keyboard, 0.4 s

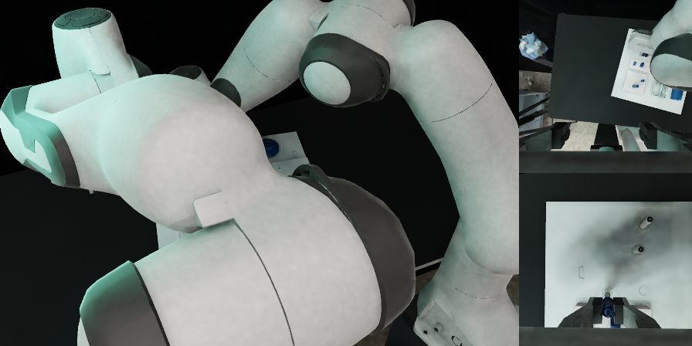R -149 913 870, -1 100 -1, 97 1 23, 12. L -220 630 598, -2 100 1, 89 1 46, 78. Camera 961, 0 72 69, 100 0 0

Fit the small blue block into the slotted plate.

R> f2 x12
